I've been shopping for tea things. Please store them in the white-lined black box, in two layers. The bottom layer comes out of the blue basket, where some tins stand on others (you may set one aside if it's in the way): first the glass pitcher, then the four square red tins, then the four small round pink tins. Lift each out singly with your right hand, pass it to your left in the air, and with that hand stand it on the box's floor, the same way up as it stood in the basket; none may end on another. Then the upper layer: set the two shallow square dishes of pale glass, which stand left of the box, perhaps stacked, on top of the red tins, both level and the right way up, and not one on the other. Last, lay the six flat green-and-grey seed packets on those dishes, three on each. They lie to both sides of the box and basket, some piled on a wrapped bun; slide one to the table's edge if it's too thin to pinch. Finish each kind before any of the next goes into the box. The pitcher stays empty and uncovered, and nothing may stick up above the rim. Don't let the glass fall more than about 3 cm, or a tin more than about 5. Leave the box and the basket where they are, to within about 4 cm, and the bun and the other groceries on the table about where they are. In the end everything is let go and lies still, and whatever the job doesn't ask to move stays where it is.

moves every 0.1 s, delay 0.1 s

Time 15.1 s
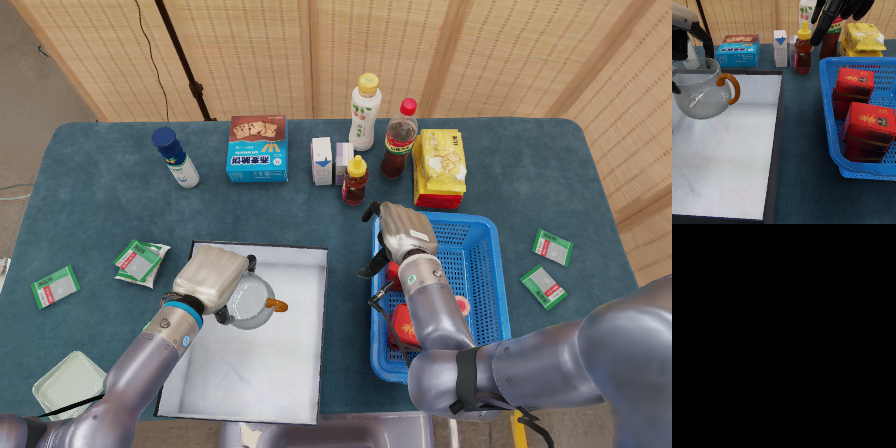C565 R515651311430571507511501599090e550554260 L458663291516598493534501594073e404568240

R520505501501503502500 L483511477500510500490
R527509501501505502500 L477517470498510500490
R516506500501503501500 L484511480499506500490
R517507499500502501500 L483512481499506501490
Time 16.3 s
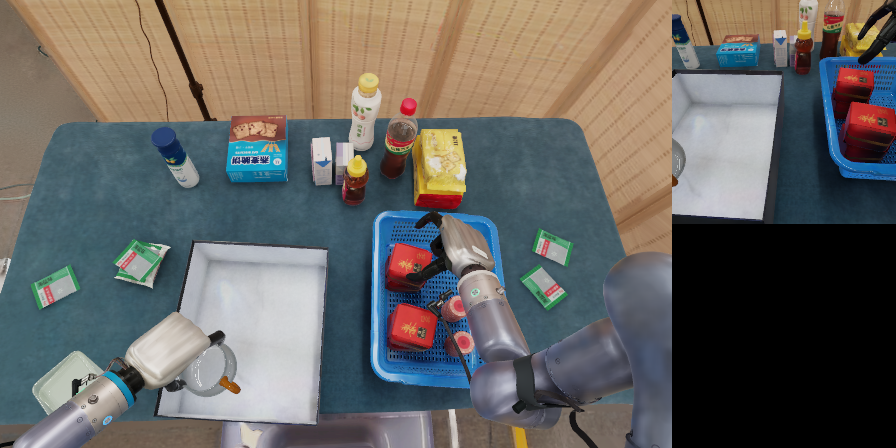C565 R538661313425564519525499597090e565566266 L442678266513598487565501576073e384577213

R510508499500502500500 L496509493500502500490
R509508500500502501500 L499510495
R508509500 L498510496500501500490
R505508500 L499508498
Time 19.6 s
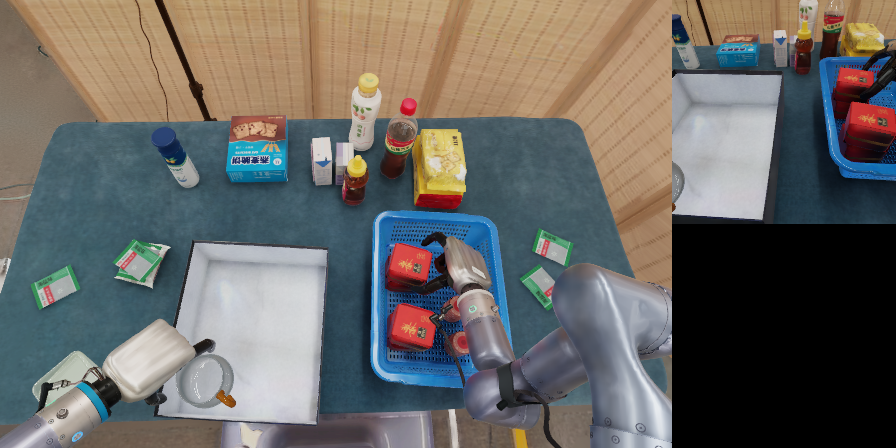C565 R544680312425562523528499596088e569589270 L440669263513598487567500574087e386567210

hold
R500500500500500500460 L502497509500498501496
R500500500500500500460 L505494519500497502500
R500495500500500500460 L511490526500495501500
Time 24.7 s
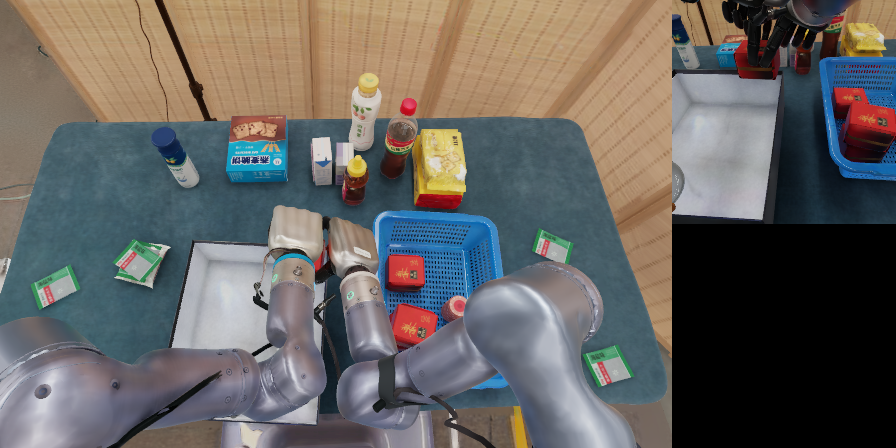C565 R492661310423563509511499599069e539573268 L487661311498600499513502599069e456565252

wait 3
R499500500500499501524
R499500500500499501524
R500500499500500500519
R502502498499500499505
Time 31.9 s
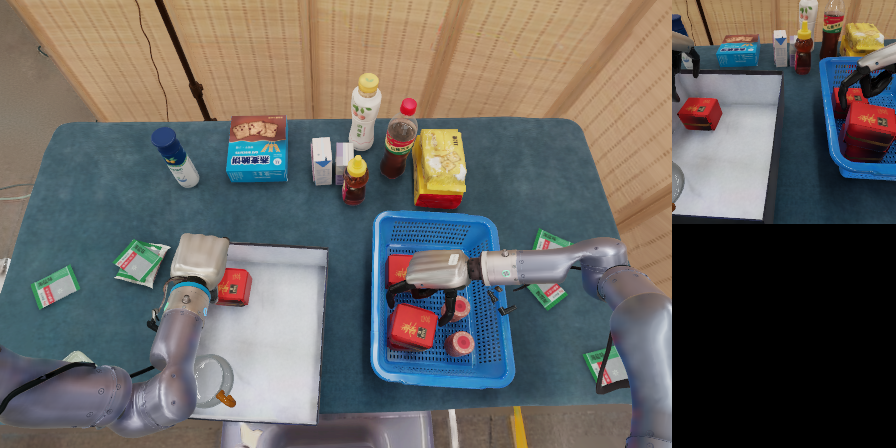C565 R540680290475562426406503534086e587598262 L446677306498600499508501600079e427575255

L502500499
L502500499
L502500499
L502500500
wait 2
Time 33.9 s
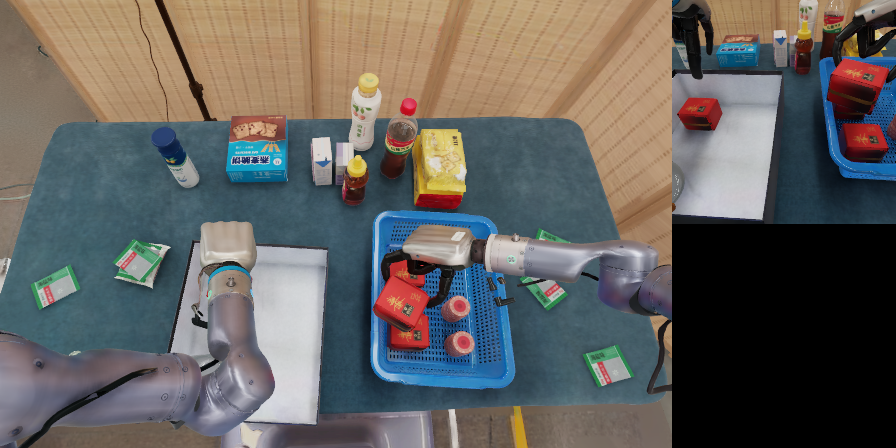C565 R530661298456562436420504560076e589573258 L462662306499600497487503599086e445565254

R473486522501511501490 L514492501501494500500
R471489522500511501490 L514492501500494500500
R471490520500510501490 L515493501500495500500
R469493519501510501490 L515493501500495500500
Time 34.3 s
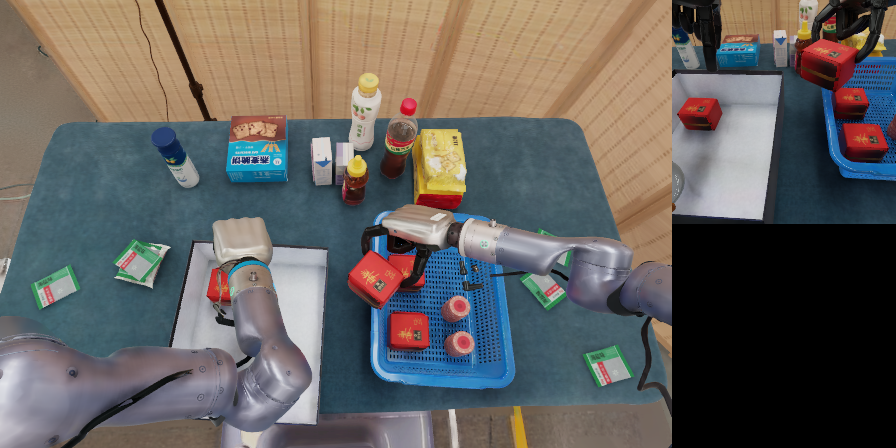C565 R521657305447563443429504570076e587569258 L467659307499600497480503598086e451565253

R467496519500512501490 L516494501500494500500
R468497515499511501490 L515494502500494500500
R470499512499511502490 L517495501500494500500
R480500505498508502490 L511497501500496500500
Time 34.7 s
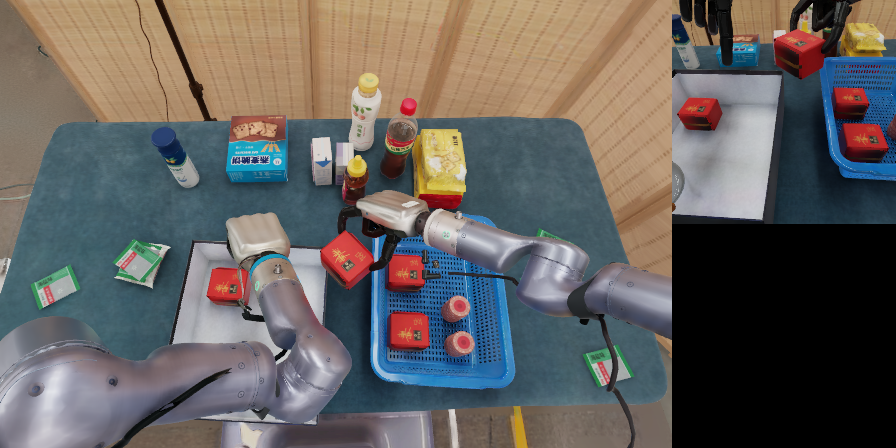C565 R509657314441566455440502580076e585570260 L474657308499600497471503596086e458566253

R476501502495509504490 L513497501500496500500
R482501504499506502490 L508498500500496500500
R478500502499508503490 L516499501501495499500
R480504503500508501490 L516501502500494500500
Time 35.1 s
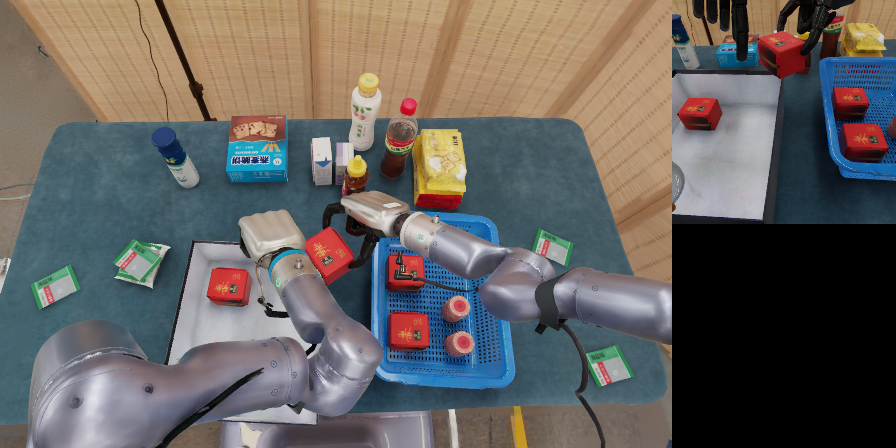C565 R503659315435564459450503586076e579571263 L479656308500600497466503594086e464569252

R481502501499506502490 L515501501500496500500
R486502500500505501490 L509505501
R488504499501505500490 L507508502
R488503497500504501490 L506508502500499500500
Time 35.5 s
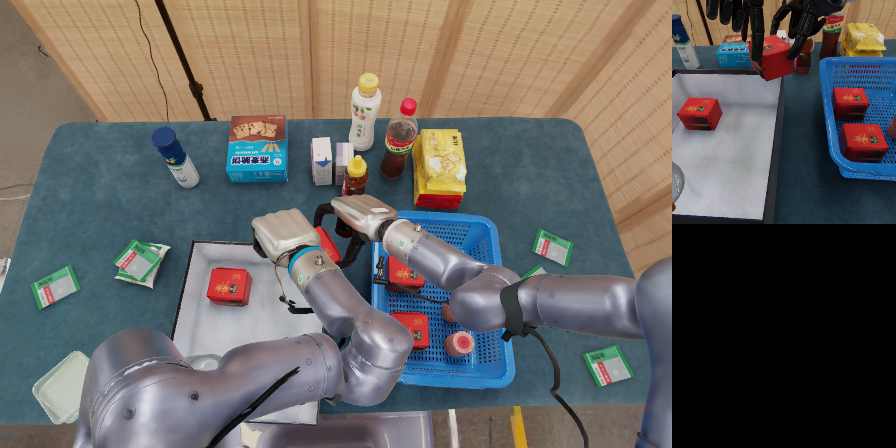C565 R497661315431563464456504590076e570569266 L484657309500600497463503593086e469572251

R490500498 L505507502
R491499498 L504507502
R491498497501501500490 L504507501
R493499497 L503505501
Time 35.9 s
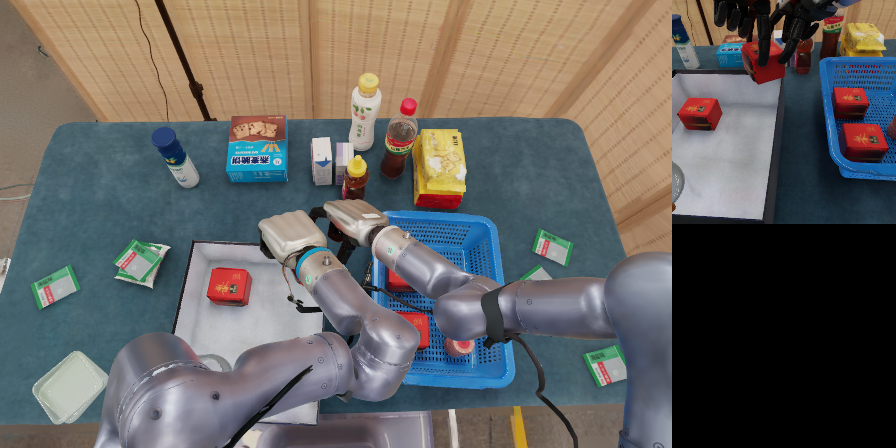C565 R494662314430562466459504591076e565569267 L486660310500600497462503592086e471576251

R493498498 L503505501
R493498498 L503505502
R493498498 L502505501
R495498499 L501502501
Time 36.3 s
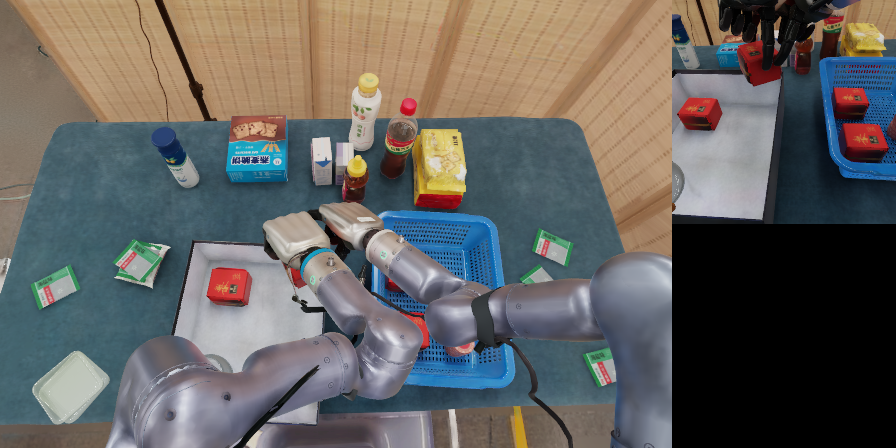C565 R492662313429563467460504592076e563569267 L487662310500600497462503592086e472578251

R497498500
R498498500
R498498500
R498498500
R498498500
R498498500
hold
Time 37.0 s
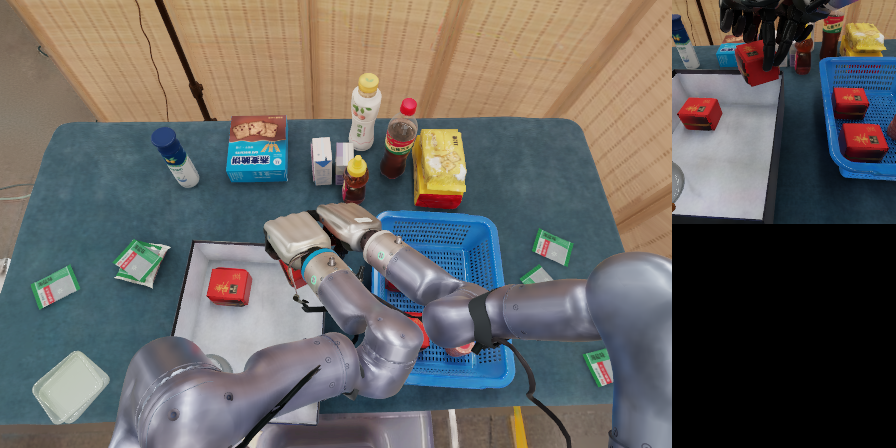C565 R491662312429563467460504592076e562569267 L487662310500600497462503592086e473578251

hold
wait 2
L499500500500500500460
L499500500500500500460
L500500500500500500460
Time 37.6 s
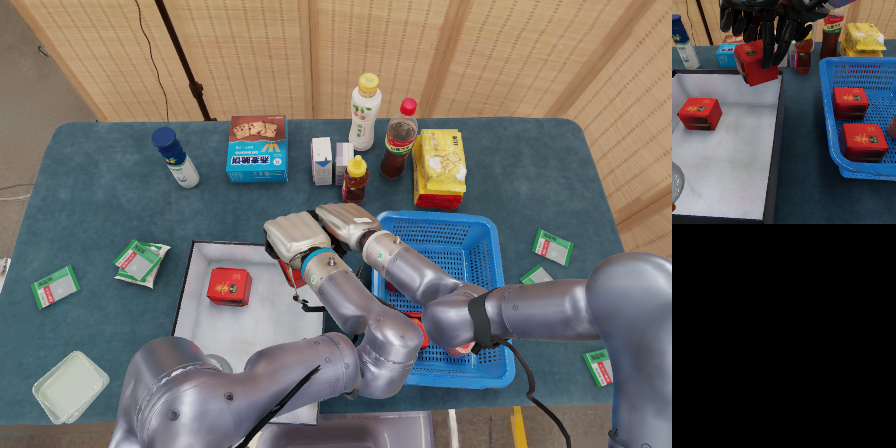C565 R491662312429562467460504591076e562569267 L487662310500600497462503593076e473578251

L500500500500500500460
L500500500500500500460
L500500500
L500500500
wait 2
R500500500500500500521
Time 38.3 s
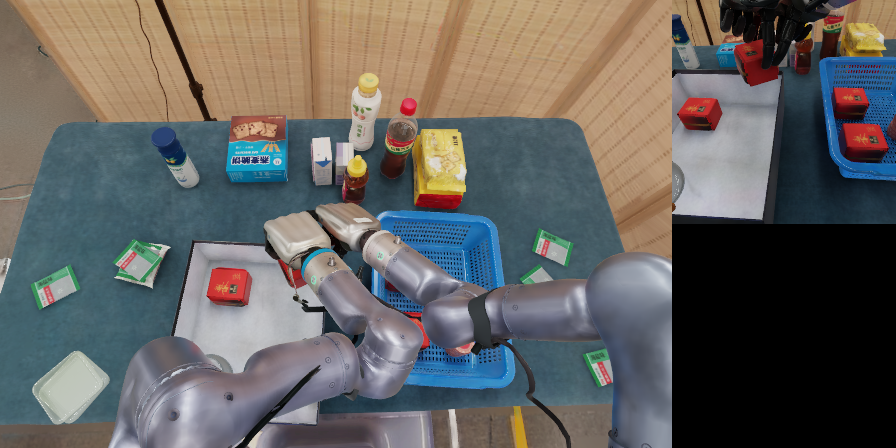C565 R491662312429562467460504591076e562569267 L487662310500600497462503593076e473578251

R500500500500500500521
R500500500500500500518
R501501499500500500506
R501502499
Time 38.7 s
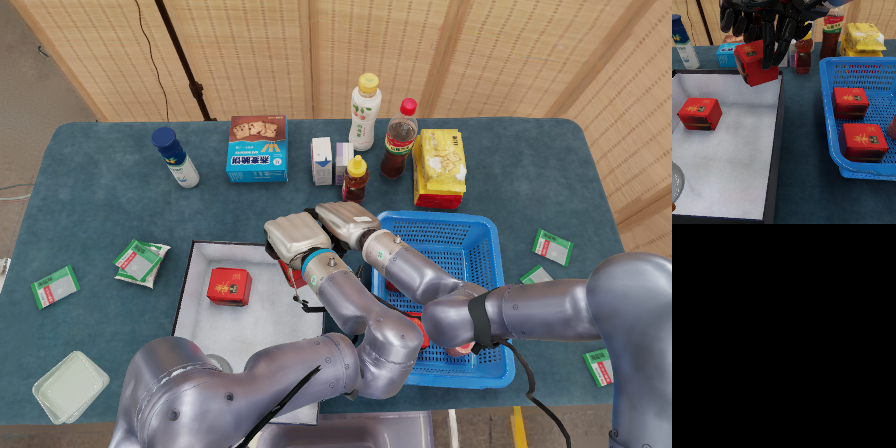C565 R491661313429562467460503592086e562569267 L487662310500600497462503593076e473578251

R501502499
R501502499
R508497502 L494500497
R515492506 L488500494
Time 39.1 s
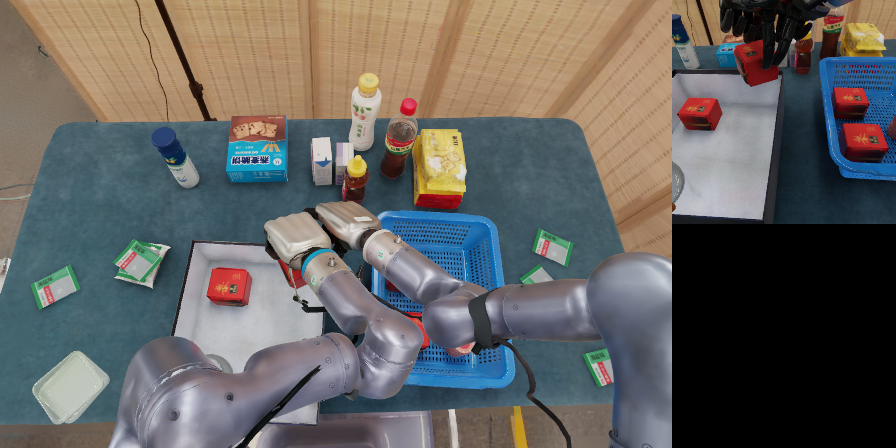C565 R492661312429562466459503591086e564568267 L487663309501600497463503593076e471577251

R525488511500504500500 L480499492500503500490
R531488512501507499500 L475498492500506501490
R529490510501507499500 L476499492500506501490
R532495507501508499500 L479502494500507500490
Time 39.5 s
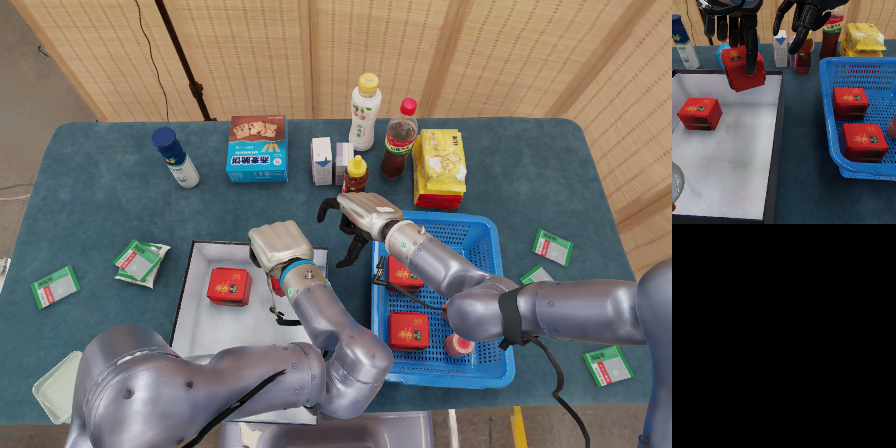C565 R501657316428563471465503594086e569565264 L480663306501600497467503594076e465574253

R536499504501509500500 L479504494500509501490
R539502502501510499500 L478505494500510501490
R525501502501506499500 L486503497500506500490
R523504500500506500500 L490505499500506500490
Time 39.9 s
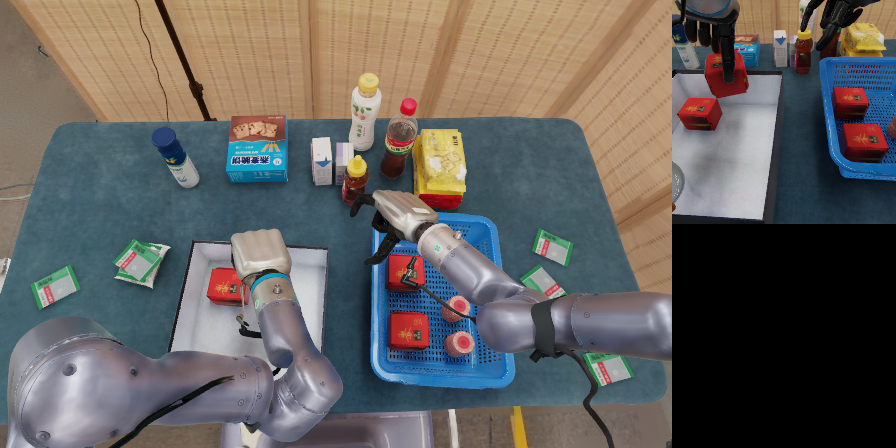C565 R514656318425564480476502597086e574563262 L472665303500600497479503598076e456570255

R530508498501507500500 L491509501500509500490
R537511497501509499500 L487512499500510501490
R524507498501506499500 L491507500500505500490
R522510498500506500500 L494512501500506500490
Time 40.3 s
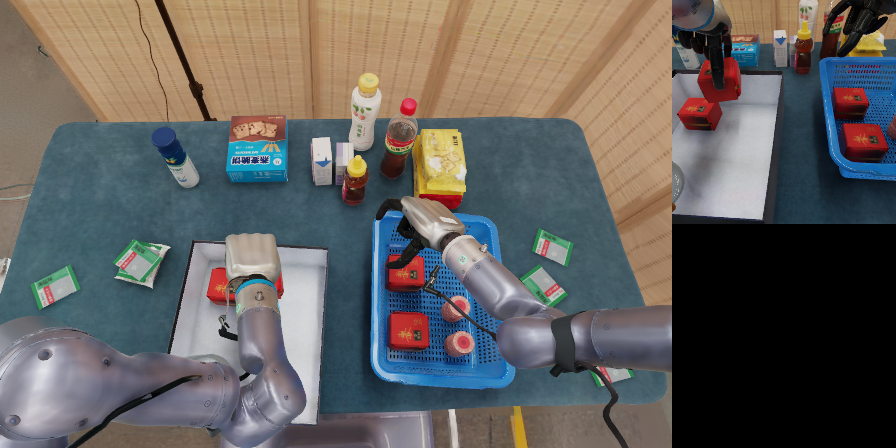C565 R525659317424564488485501599086e579565261 L469668303500600497490503599076e450571256

R527515496501507500500 L496518503500509500490
R531520493500508499500 L494523500499510501490
R527522493500508499500 L496528500499510500490
R524524494501509500500 L497532501500511500490
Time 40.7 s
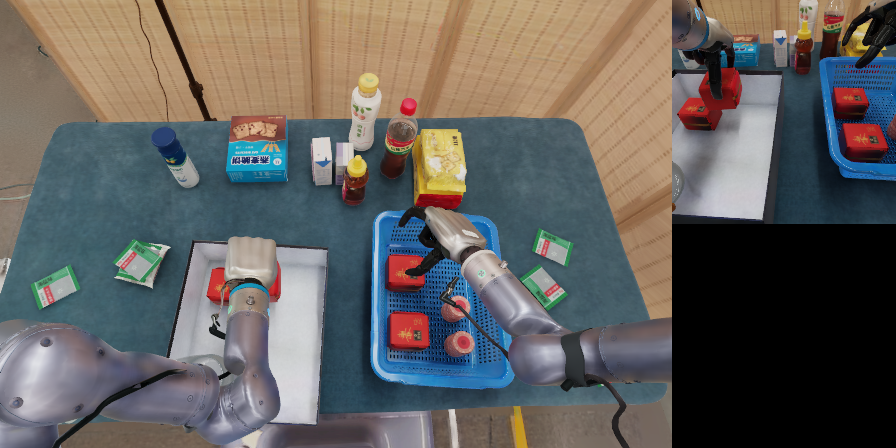C565 R536666316424564497497500600086e583571261 L468677304500600497505503600076e446577257

R516517496500506500500 L497522500500507501490
R512516497500505499500 L498519500500504501490
R511516500501505499500 L500519502500503500490
R508515497500504500500 L498516499
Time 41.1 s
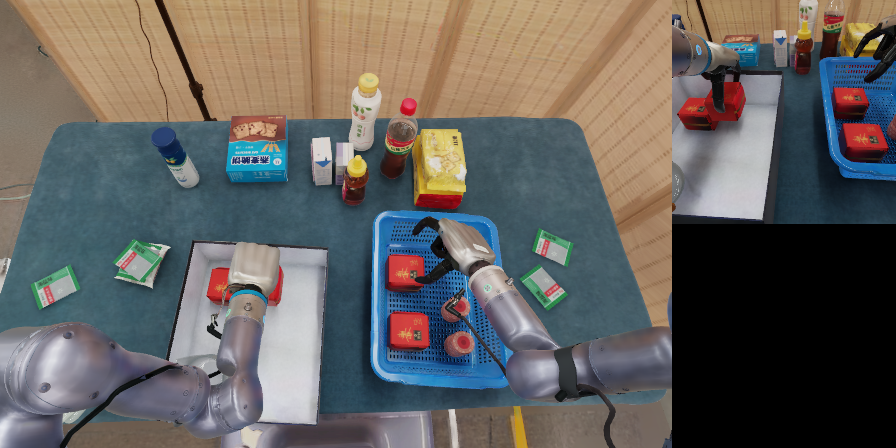C565 R541672314424565503504499600086e585578262 L467685305499600497513503599076e444583258

R506512499501504500500 L498512500
R505512500501504499500 L499511502
R504511499500504499500 L499511500
R502509500 L499509500
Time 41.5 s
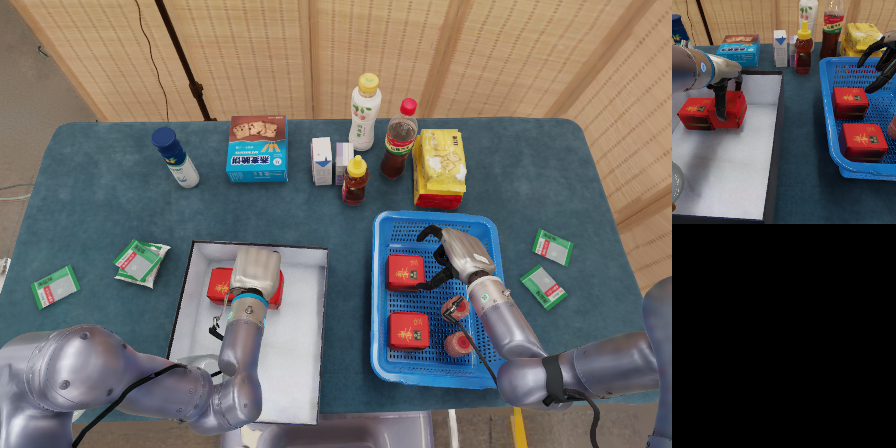C565 R543678313424565508509499600086e585584263 L467690304499600497514504599076e444588259

R502508501500502500500 L498507502
R502508500 L498507502
R502505500501502500500 L499505502
R501505500 L498505502
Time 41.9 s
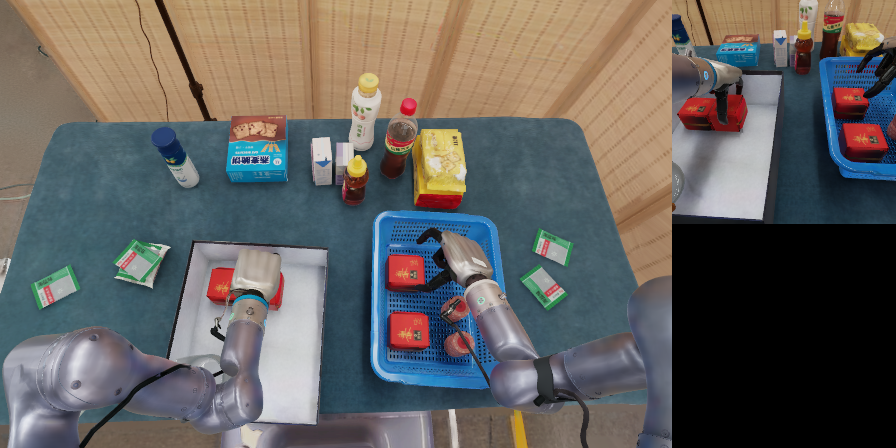C565 R544681313424565509512499599086e584588264 L467693305499600497514504599076e444591259

R501506501 L497505504
R501506501 L497504503
R501503500 L498502502
L498500501
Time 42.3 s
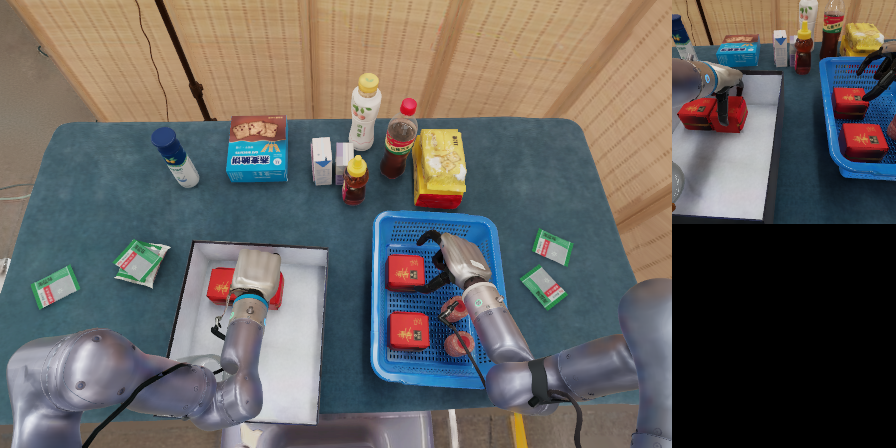C565 R544683313425565510513499599086e584590264 L467695305499600496514504599076e444593258

hold
hold
L498500501
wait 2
R500508502499497500496 L499499501501500500518
R501517503499494501500 L499499501501500500518
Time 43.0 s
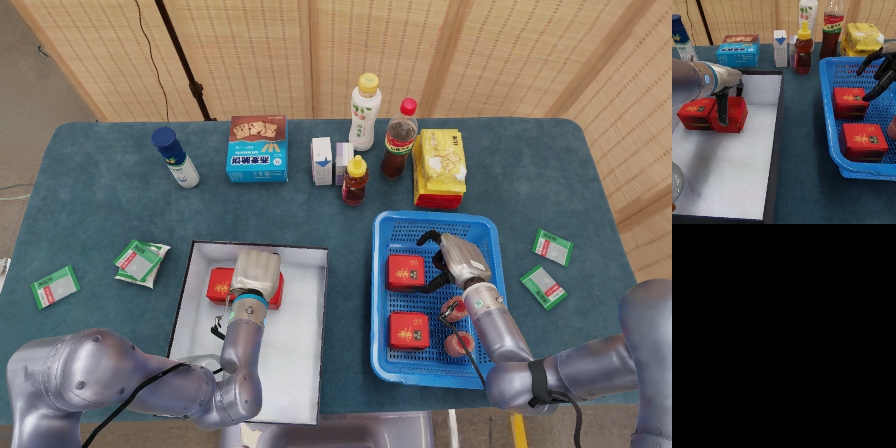C565 R544683314424565510512498599086e584591264 L466695306499600497514503599076e443592258

R501520500499496501500 L500491500500500500514
R501518498 L501484498499500500506
R499514499 L503476499
R500511500 L504475499
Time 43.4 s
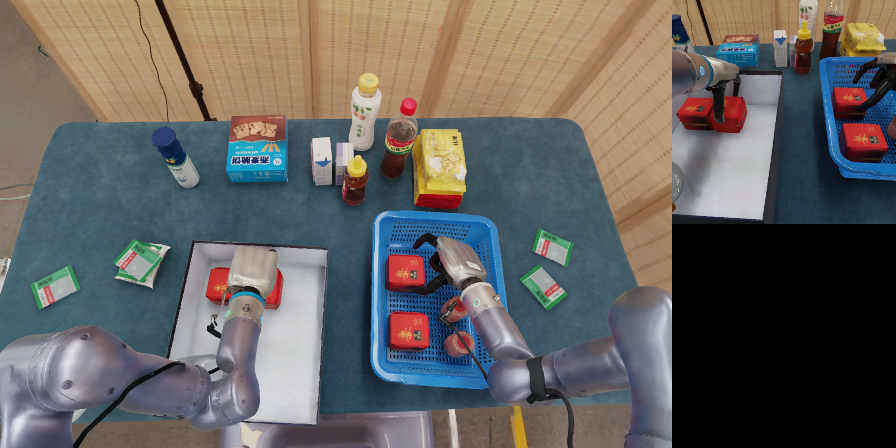C565 R544691314423564506508499600086e585596263 L465689306498600497513503599083e442588258

R500508499 L503480500
R500506499 L503484499
R500505500 L503486498
R500505500 L504488498
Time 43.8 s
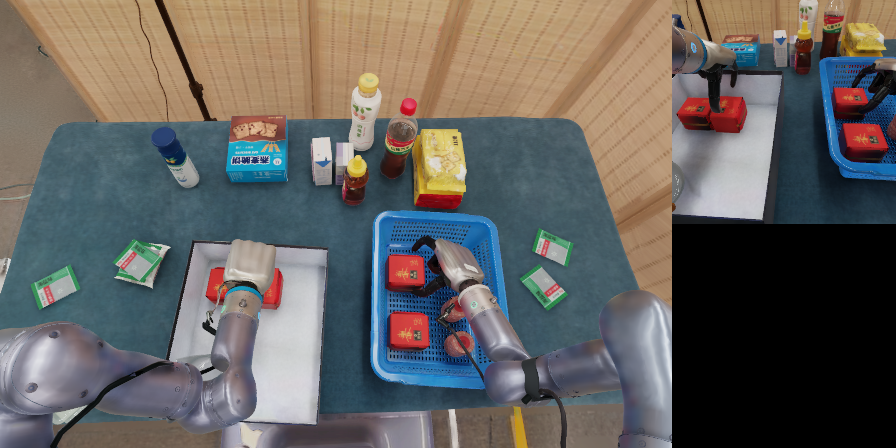C565 R544693314423564506508499600086e585599263 L466682305498600497513503599083e442581258

R500504499 L503491499
R500502499 L503492499
L503492499
L503493498
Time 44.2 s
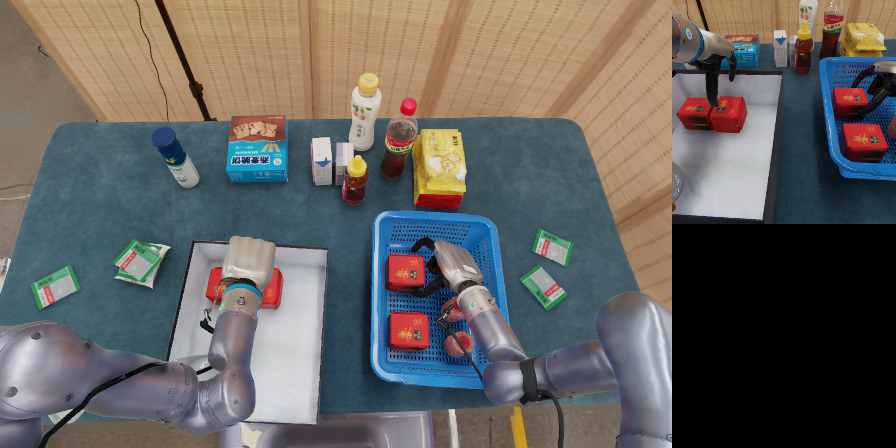C565 R544694314423564506508499600086e584600263 L466678306498600497513503599083e441578258

L503493498
L503495498
L503497498
L503500498
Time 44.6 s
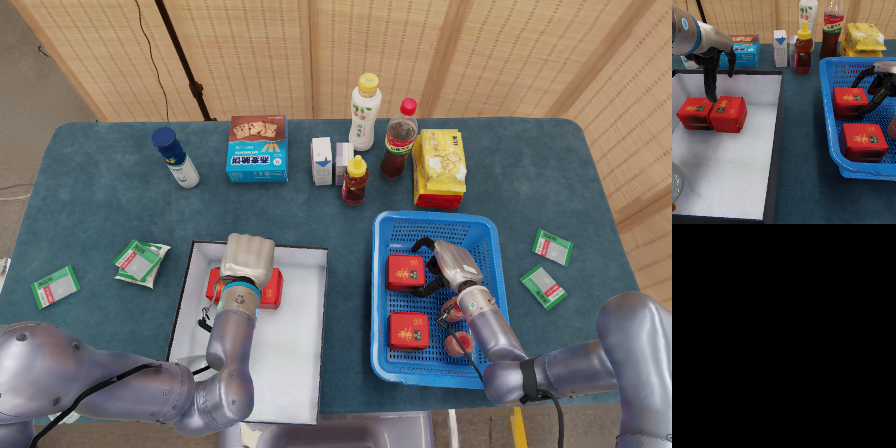C565 R544694314423564506508499600086e584600263 L466676306498600497513503599083e441576257

L503500498
L503501498
L503501498
L502500499
L502500499
hold
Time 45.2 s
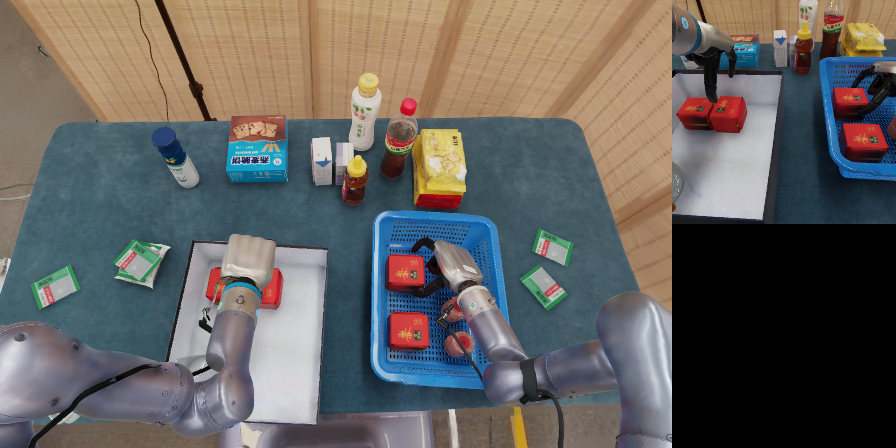C565 R544694314423564506508500600086e584600263 L466676305499600497513503599083e441576257

hold
hold
R500500500500499500460 L501494501
R500500500500499500460 L502488502500501500500
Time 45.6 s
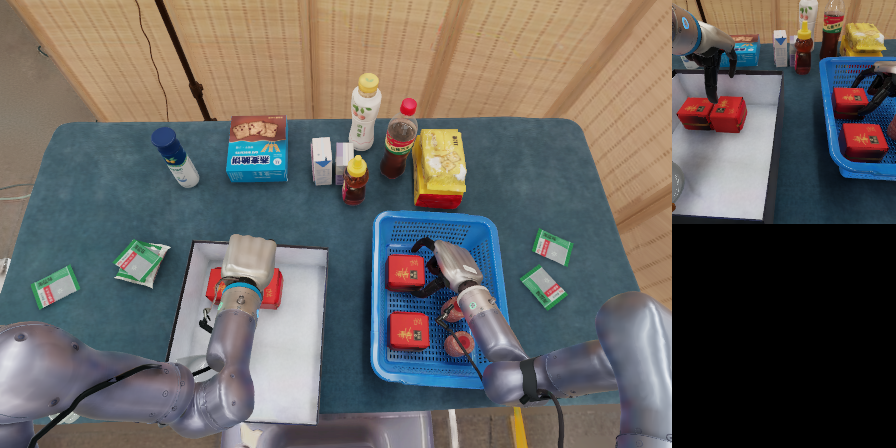C565 R544694314423564506507500600069e585599263 L467676305499600497513503599084e441574257

R500493500500500500460 L503484503
R500487500500500500460 L504485503
R499474502501500500460 L506485504500501499500
R499464503 L506486505
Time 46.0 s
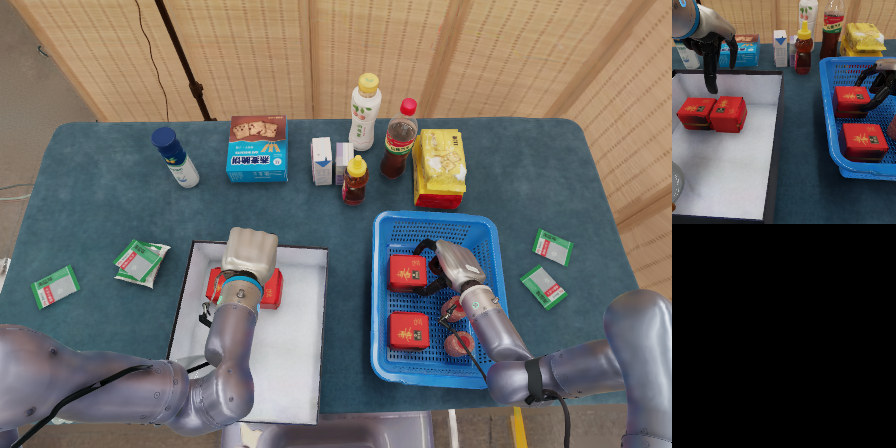C565 R544690313424565505507501600069e585595263 L469670306499600497515503599084e441570256

R499473504 L503491503
R497474503 L503493503
R494468500 L503493503
R493460503501501501490 L505491504
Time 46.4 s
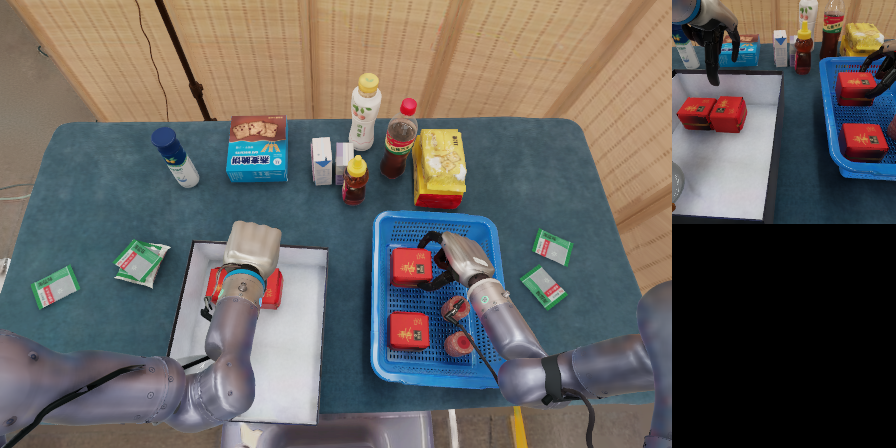C565 R544678313424565505507500600069e586585263 L470666307499600497515503599084e441567254

R496474503 L503494503
R486480500 L503494504
R475479497500502500490 L504493504501500500500
R467473499 L506491505
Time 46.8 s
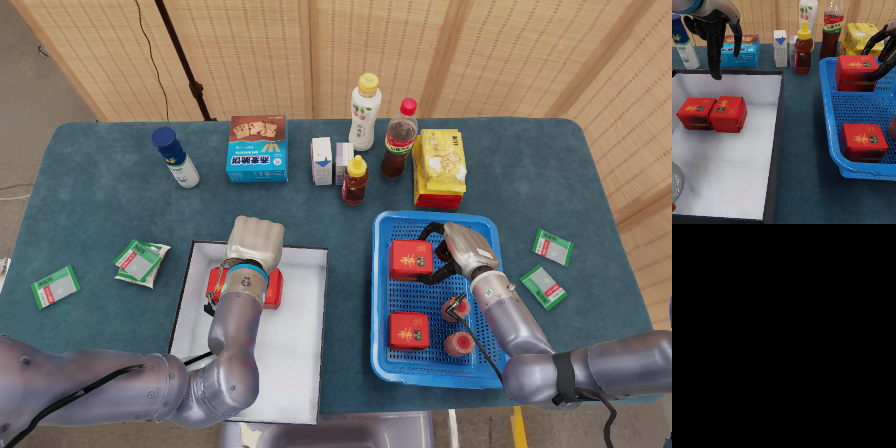C565 R541670313424565507509501600069e584577262 L471664308499600497515503599084e441565254

R480482501 L503494503
R478489501501501501490 L503494504
R470492499501502500490 L504493504500501500500
R458490497501501501490 L506491505
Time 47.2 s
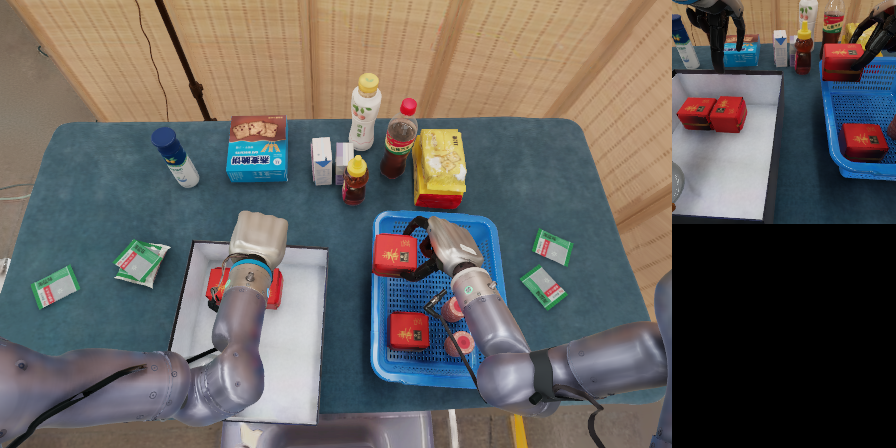C565 R531664313425565509512500599069e577573265 L473662309499600497516503599084e442564253

R473493498 L503495503
R475495499 L504495503
R469497499500501501490 L506494504
R460495499500501502490 L508492505
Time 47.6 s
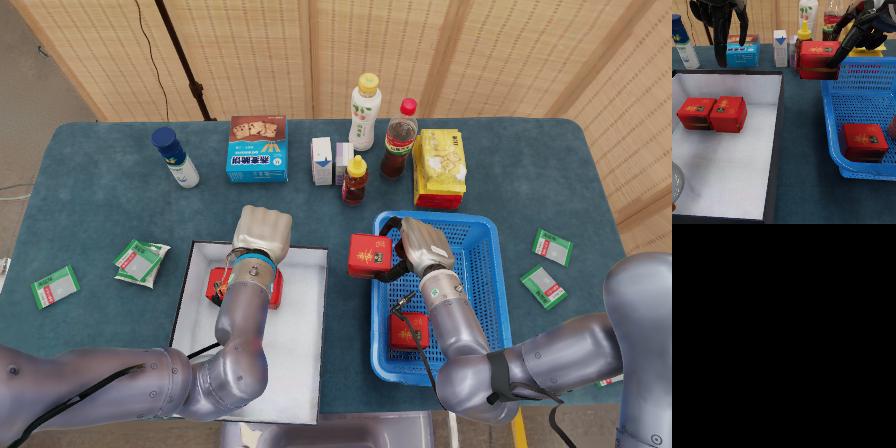C565 R518662311424565510514500599069e566575269 L475659311499600497517503599084e443562252

R462497500 L509492506500501499500
R463497501501501500490 L510492506
R475498501 L507494505
R478498501 L509497504
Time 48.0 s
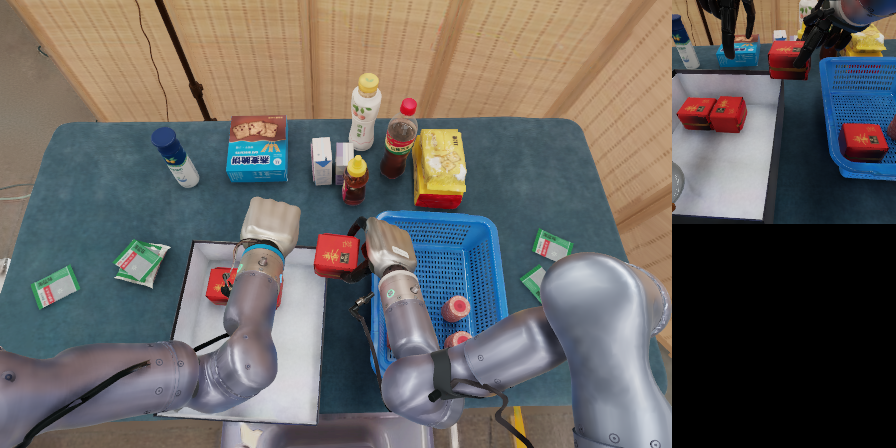C565 R504662311424565511515500599069e554578270 L479657313500600497518503598084e445560252

R479499502501502500490 L510499505
R480497501 L509500503500501499500
R484498502 L507505500
R487498503 L507508500
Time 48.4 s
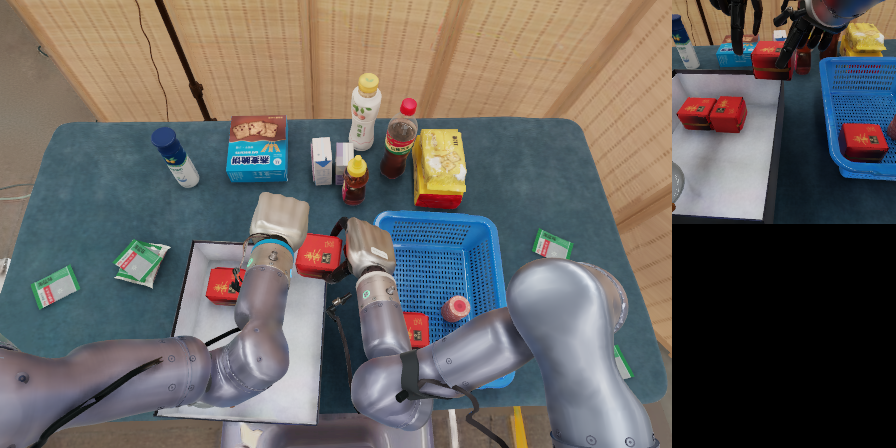C565 R499662312425565513517500599069e548579271 L482657314501600498519502598084e447561252

R486498501 L506508500
R488498502 L505507500
R490498502 L503507500
R490498502 L503507500
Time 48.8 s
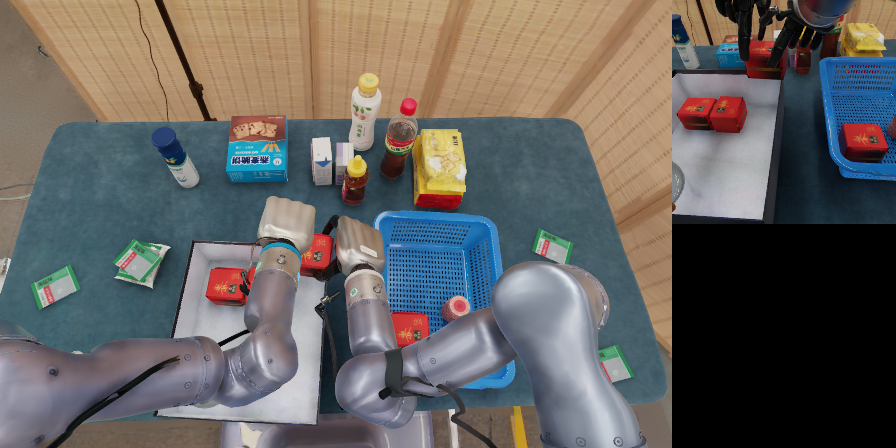C565 R495662312425565513517500599069e546580270 L484659314501600497519503598084e448563253

R492498501 L502504501
R492498501 L502504500
R491498502 L503505500
R492498502 L502505500
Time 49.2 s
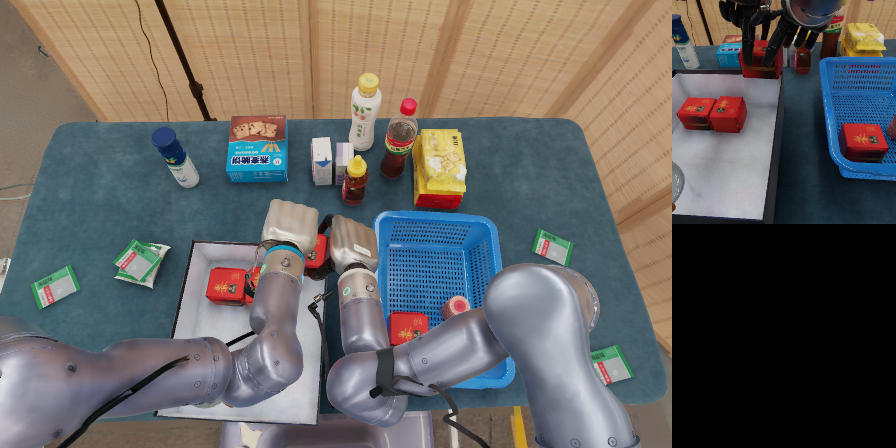C565 R492662312425565513517500599069e544580270 L485661313501600497519503598084e450565254

R495498501 L501503501
R497498500
R497498500
R497498501
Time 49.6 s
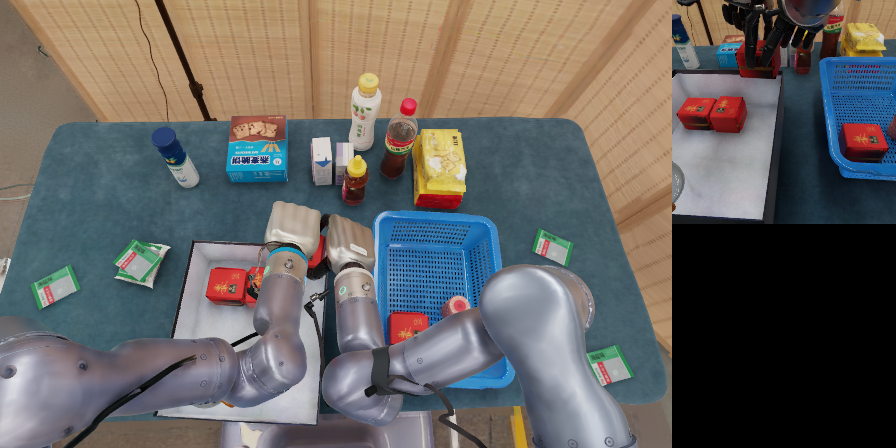C565 R491662312425565513517500599069e543580270 L486662313501600497519503598084e450566254

R498498501
R498498501
hold
hold
hold
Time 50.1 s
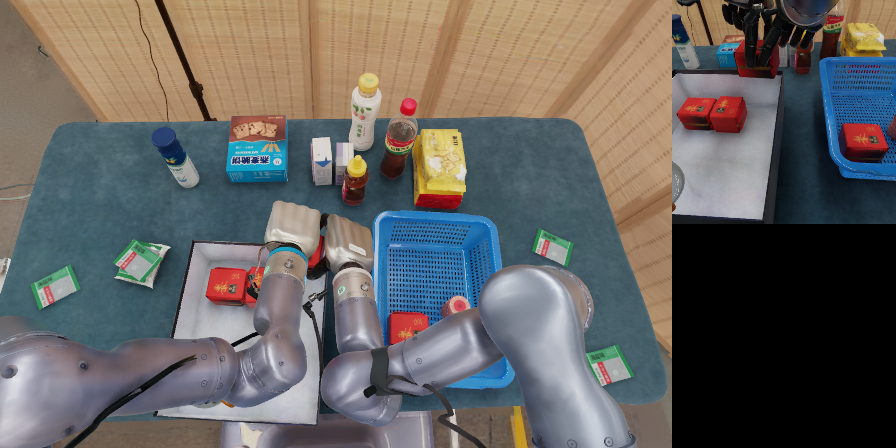C565 R491662312425565513517500599069e543580270 L486662314501600498519502598084e450566254

hold
L500500500500500500460
L500500500500500500460
L500499500500500500460
L500500500500500500460
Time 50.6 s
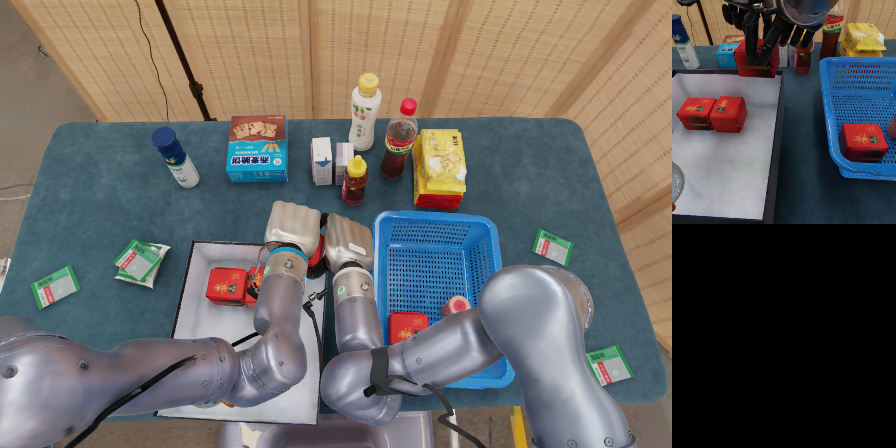C565 R491662313425565513517500599069e543580270 L486662314501600498518502598068e450566254

L500500500500500500460
hold
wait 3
R500500500500501501524
R500500500500501500524
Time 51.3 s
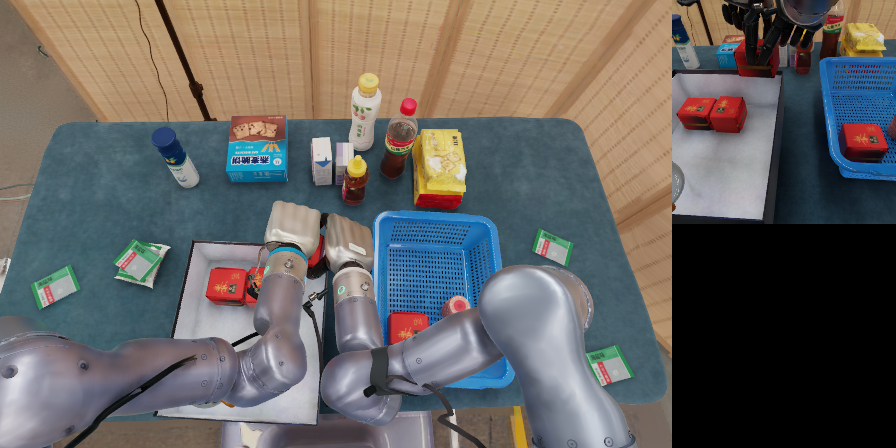C565 R491662313425564513517500599069e543580270 L486662314500600498519502598068e450566254

R500500500500500500519
R501502499499500500505
R501503498
R502502499
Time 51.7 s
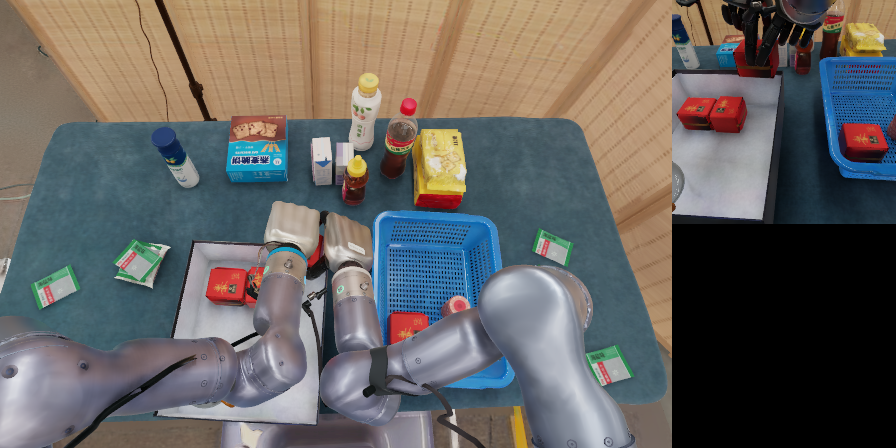C565 R490661313424564513517499599081e544580270 L486663314500600497518503598068e450566254

R502502499
R509497498 L494499501
R517491497 L487500502
R522487499502495499500 L480489502500507500490
R523487498502490499500 L478478501500513500490
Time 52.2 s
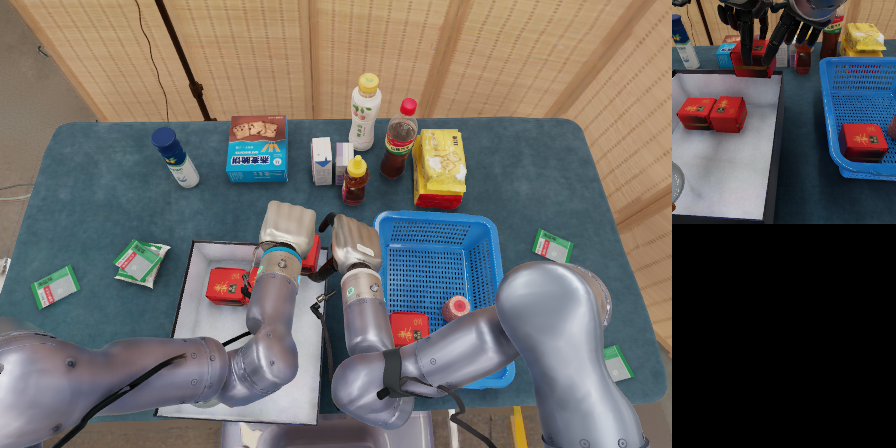C565 R494660311424564512515500599081e548578270 L483662313501600497521503598068e446565253

R524491496502487499500 L474474499501516500490
R524493495503486499500 L473477496501517500490
R525496493503485499500 L472484490500518500490
R525498492502485498500 L473486488500518500490
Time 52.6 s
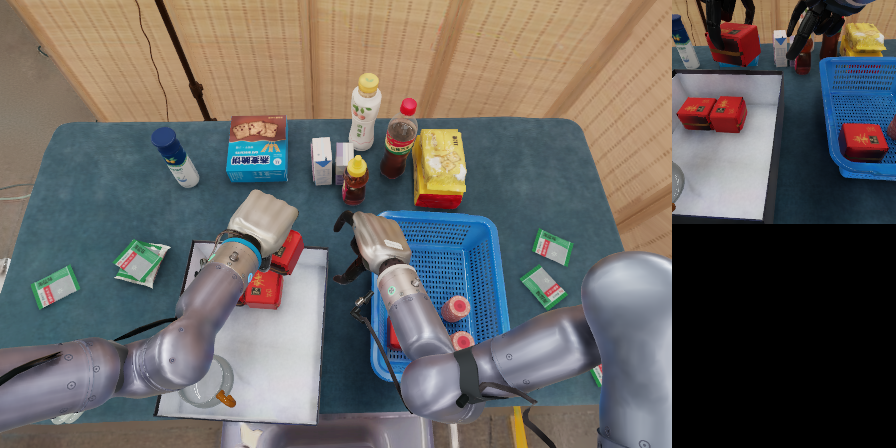C565 R505656309424565498493496600081e566572267 L473652311500600498548502588068e424558246

R525500491502485498500 L472492484500517500490
R525501490503484499500 L472495483500517500490
R526504488503484498500 L473501481499517500490
R526506489502485497500 L473505480500517501490
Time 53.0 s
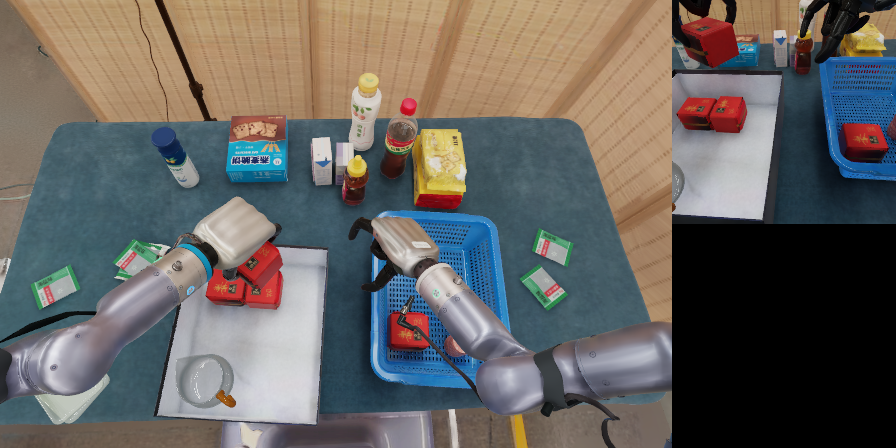C565 R514656305427566483471493595081e582569260 L465650304500600498570502572069e403563234

R525507488502485498500 L473511479500517500490
R525509488503484497500 L475516478499517500490
R525512487503484497500 L477521478498516499490
R524512487504484497500 L482523477498517498490
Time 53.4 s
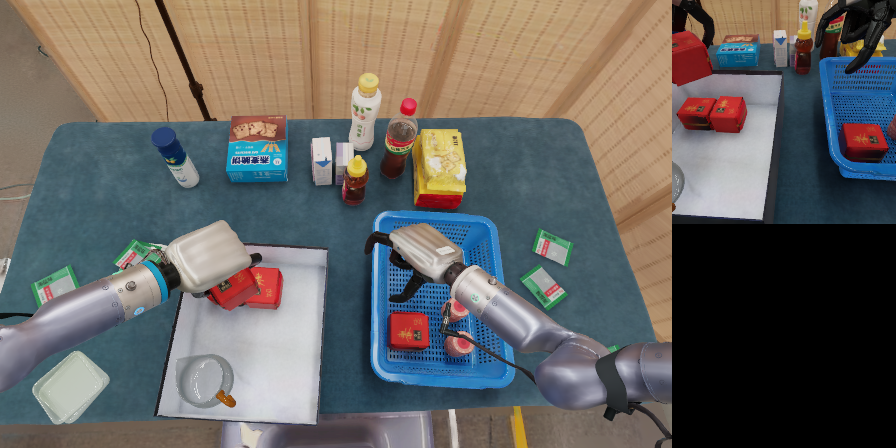C565 R523659300433568469451491587081e593570253 L455655296497600500586503551069e387582222

R523514488504484497500 L486527478498517498490
R521515488503484497500 L489529480497516498490
R513511492502490497500 L496518487497510497490
R510511492503490498500 L498519490498509498490
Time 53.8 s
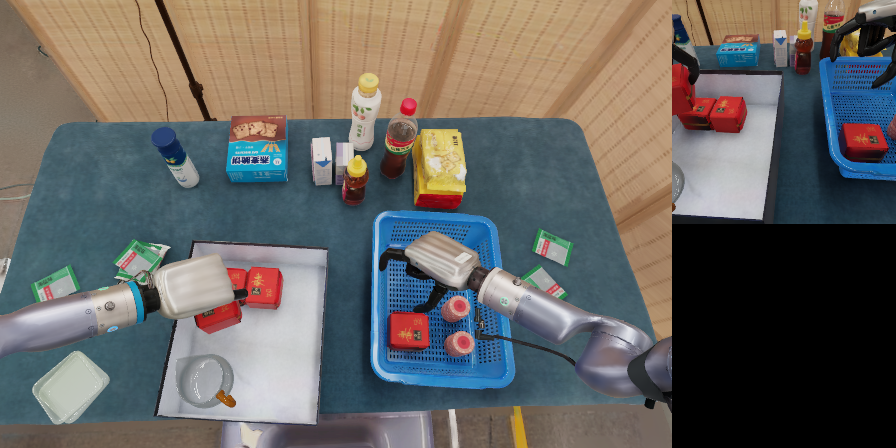C565 R531664296442571460435490575081e598573251 L449666289497600498595503531069e385599218

R511511492502488499500 L497526491500513498490
R511512492502490498500 L498524491499511498490
R509513493502489498500 L501524493498511498490
R509515492502486499500 L502528495499513499490
